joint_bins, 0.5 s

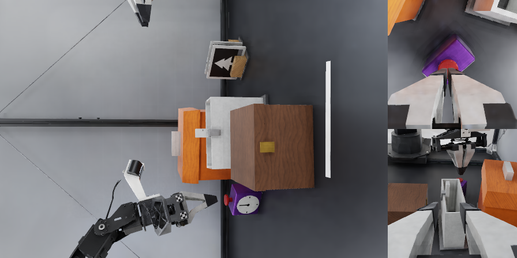R joints -68 -12 60 -75 -71 36, 185 -187 226, 2 100 -7, 100 -2 7, 20. L joints 38 3 29 -5 46 19, 223 158 100, 9 -21 -97, -93 -38 0, 0. Camera -297 11 227, 98 1 -17, -17 0 -98

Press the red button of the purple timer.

128 128 128 128 128 128 86 128 133 132 127 119 129 0
